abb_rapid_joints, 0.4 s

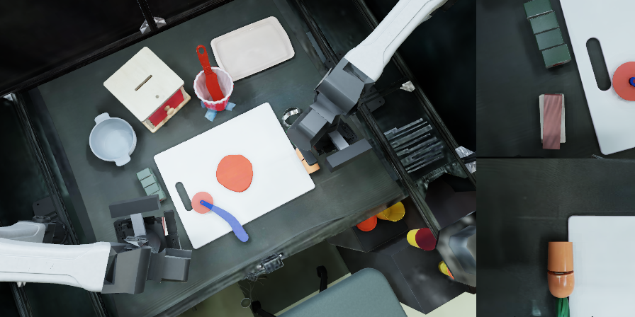R joints 13 81 59 -61 -16 -68, -92 -232 96, -31 1 -95, 2 100 1, 74. L joints -30 98 74 -74 -19 -109, -152 214 90, 34 -8 -94, -29 -96 -3, 72. Camera -194 26 852, 18 -10 -98, -47 -88 0
T_ROB_R: MoveAbsJ [13.2,80.9,58.6,-60.6,-16.4,-67.9], vmax, fine, tool0;
T_ROB_R: g_MoveTo 73.6;
T_ROB_L: MoveAbsJ [-29.9,98.3,74.2,-74.0,-18.6,-109.0], vmax, fine, tool0;
T_ROB_L: g_MoveTo 72.2;

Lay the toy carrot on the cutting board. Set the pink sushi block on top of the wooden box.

T_ROB_R: MoveAbsJ [10.8,82.2,60.1,-61.3,-16.8,-70.7], vmax, fine, tool0;
T_ROB_L: MoveAbsJ [-30.8,95.4,72.6,-73.0,-18.9,-106.5], vmax, fine, tool0;
